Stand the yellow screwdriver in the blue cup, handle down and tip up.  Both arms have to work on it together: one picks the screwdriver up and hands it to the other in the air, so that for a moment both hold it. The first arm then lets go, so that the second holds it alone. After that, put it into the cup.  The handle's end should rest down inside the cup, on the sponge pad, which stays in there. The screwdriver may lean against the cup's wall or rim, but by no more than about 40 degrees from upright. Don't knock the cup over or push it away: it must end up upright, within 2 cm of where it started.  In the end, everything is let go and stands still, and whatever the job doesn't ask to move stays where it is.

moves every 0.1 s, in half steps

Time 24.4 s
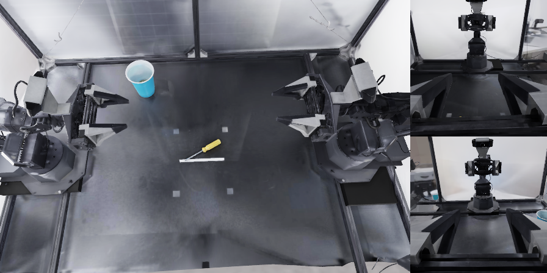C565 R538625328400491496496501600058 L458630324600497506506499400057

R478522505505502486482 L500500500500500504472
R457544510511504475482 L500500500500500506472
R457538510509504474490 L500496500500500504484
R455534510511502475500 L500488500500500504500
R450538508511502471500 L500484500500500504500
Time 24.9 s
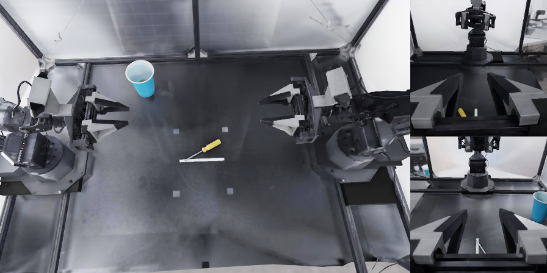C565 R530636330401511498497494600040 L458633324600503506506499400030

R458530508509502476500 L502480500
R458530508509502474500 L502480500500500502500
R452536508509500470500 L502480500502500504500
R462526508507500476500 L502480500
R462530508507500474500 L502478500502500502500
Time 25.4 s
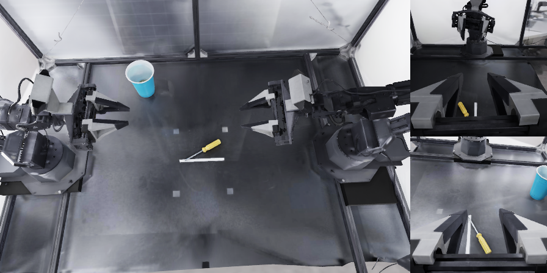C565 R521648332406535500495487599040 L458633324599509506507499400030

R456536508511498471500 L500478500502500504500
R466522504509498478500 L500478500
R468526506509496476500 L502476500502500502500
R462534506509496470500 L502478500502500502500
R456546508510496462500 L502478500502500504500
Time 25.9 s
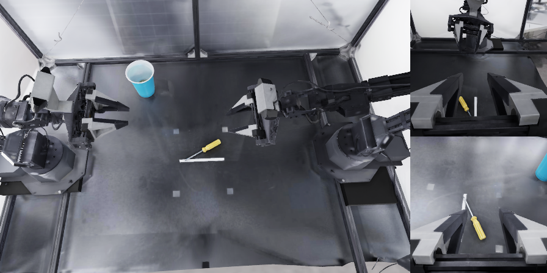C565 R513660334418557501489481598040 L457633324599515506506499400030

R456546508510494460500 L502480500502500506500
R460546508510492460500 L502480500502500506500
R462544508508490462500 L502480500500500506500
R466544506508490462500 L502482498500500508500
R468544504506490462500 L502482498500502508500
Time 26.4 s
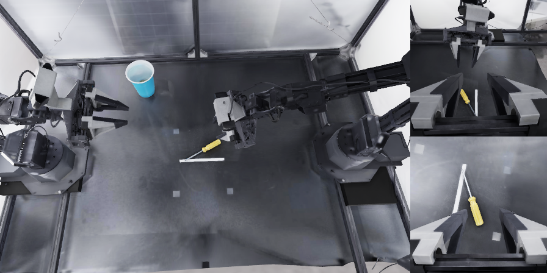C565 R506675336443582502475480595040 L457633324597523506507499400030

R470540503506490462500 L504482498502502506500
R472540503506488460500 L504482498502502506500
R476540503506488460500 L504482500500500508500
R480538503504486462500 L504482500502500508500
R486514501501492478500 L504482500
